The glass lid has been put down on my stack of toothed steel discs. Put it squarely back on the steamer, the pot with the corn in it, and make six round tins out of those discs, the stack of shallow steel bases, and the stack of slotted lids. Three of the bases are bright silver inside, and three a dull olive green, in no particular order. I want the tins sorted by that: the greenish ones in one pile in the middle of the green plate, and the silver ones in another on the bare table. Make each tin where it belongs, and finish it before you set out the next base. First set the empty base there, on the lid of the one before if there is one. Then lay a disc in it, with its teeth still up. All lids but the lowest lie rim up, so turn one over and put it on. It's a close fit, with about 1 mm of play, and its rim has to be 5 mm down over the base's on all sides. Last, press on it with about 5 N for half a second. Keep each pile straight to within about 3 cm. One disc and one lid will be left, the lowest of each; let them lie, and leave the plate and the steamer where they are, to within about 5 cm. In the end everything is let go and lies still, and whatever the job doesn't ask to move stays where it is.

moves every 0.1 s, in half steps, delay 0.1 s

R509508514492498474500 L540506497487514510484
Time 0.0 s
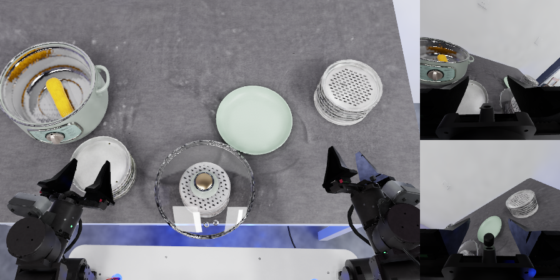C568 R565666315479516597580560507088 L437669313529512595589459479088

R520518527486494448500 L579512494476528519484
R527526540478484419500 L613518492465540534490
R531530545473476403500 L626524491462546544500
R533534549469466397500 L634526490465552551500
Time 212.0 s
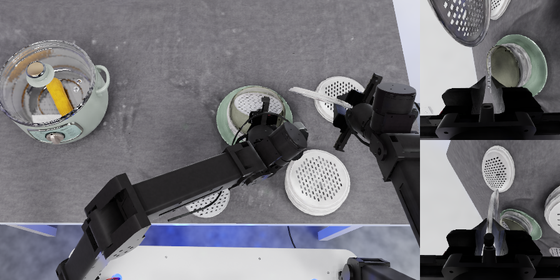C568 R569677350482565574464566434010 L527688349509553584493585448011

hold
hold
hold
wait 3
L498510503496500502536
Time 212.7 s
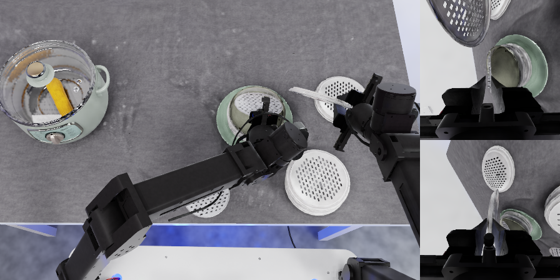C568 R569677350482565574464566434010 L528689349509552585493585448011

L497522508492500501536
L498526503486500502528
L500524497483502503508
L500518493480502503500
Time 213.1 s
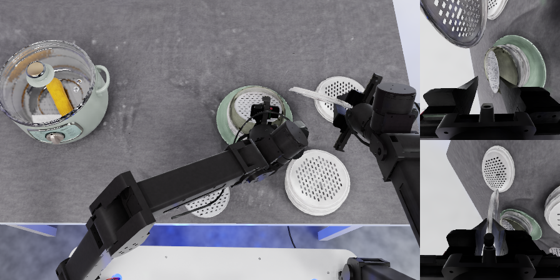C568 R569677350482565574464566434010 L528691350508556583493583445045

L500520490480502503500
L498526486480502503500
L497530480480502503500
L498526479480502503500
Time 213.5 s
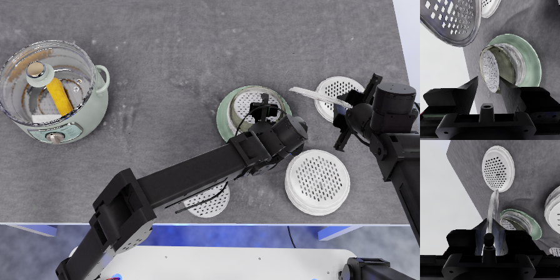C568 R569677350482565574464566434010 L527694349507564577493577437045

L498520479483502503500
L498508479486502502500
L498500479489502502500
L498482469493502502500
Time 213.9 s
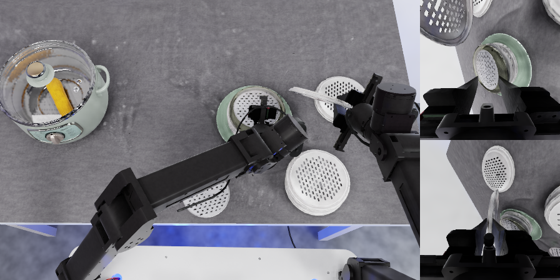C568 R569677350482565574464566434010 L527696347506570572492572431045

L497466460
L498456469
L498458486
L495478494
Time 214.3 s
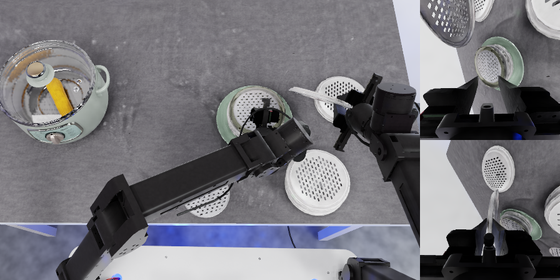C568 R569677350482565574464566434010 L527690342507571570492571430045

L494494495
L495500496
L495500496
L495500496
